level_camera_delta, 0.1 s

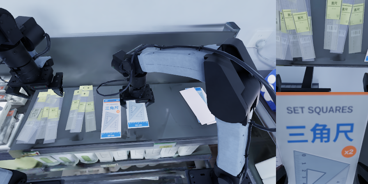R 4 520 342, -2 100 0, 99 2 13, 80. L -297 404 303, 1 100 0, 99 -1 13, 97. Camera 588, 2 79 62, 100 -2 0

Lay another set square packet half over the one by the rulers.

R444510489499507504495 L495498496498506501501
